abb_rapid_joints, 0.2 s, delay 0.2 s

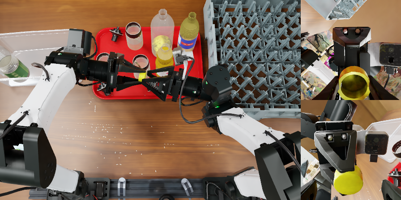R joints 21 87 34 53 -53 45, 296 19 235, 25 97 -1, 67 -18 -72, 70. L joints -6 96 69 -45 78 -63, 300 44 239, -6 -98 -18, 70 -17 69, 31. Camera 18 5 889, 31 1 -95, -1 -100 -2
T_ROB_R: MoveAbsJ [21.3,86.8,33.9,52.6,-53.2,45.0], vmax, fine, tool0;
T_ROB_R: g_MoveTo 70.2;
T_ROB_L: MoveAbsJ [-5.6,95.9,68.6,-45.0,78.1,-62.8], vmax, fine, tool0;
T_ROB_L: g_MoveTo 30.6;

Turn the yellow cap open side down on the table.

T_ROB_R: MoveAbsJ [23.2,87.5,35.3,52.2,-51.1,44.5], vmax, fine, tool0;
T_ROB_R: g_MoveTo 69.6;
T_ROB_L: g_MoveTo 0.0;
